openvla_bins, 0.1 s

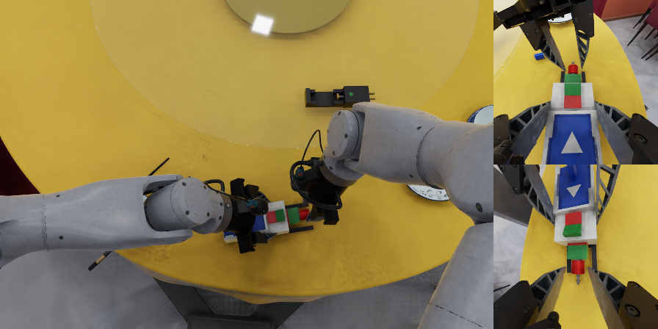R 124 97 914, -26 57 78, -12 -82 56, 34. L 44 112 914, 64 15 76, 15 94 -31, 62. Camera 940, 0 -31 -95

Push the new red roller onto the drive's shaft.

129 127 124 128 128 128 105 128 128 128 128 128 128 153
